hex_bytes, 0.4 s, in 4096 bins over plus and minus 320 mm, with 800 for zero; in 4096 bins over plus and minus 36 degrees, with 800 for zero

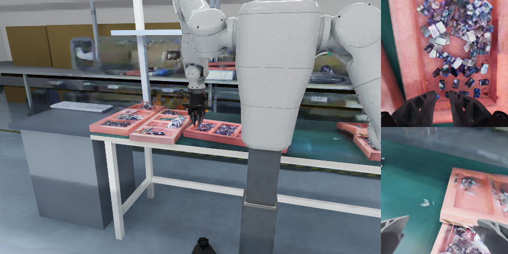R 752 297 1042, -6 61 79, 100 0 7, 79. L 27 409 1241, 0 100 0, 87 0 -49, 13. Camera 464, 0 32 95, 100 0 0

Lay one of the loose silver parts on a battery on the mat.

8008008008008008000008007FE835800800800D5E
